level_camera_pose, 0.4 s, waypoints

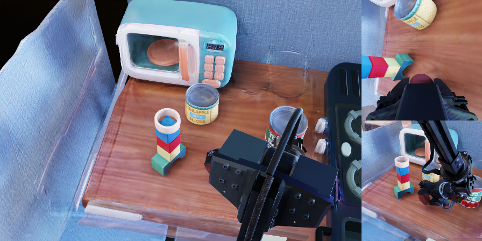R 70 683 415, -57 71 42, 78 63 -2, 40. Camera 730, 0 80 60, 100 0 0
R517671354443571542578563498040

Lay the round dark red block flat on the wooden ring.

R522670351451570552523568431000
